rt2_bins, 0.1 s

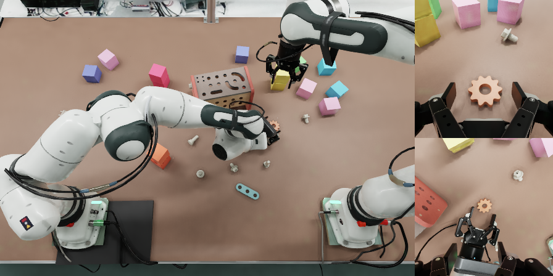R 417 -244 253, -34 -1 -94, -45 -87 18, 60. L 347 -261 29, 51 -71 -49, -81 -58 -1, 80. Camera -87 27 1040, 35 0 -94, 0 -100 0

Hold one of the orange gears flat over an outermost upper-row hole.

0 128 128 128 128 128 128 83 128 128 127 128 128 128 24
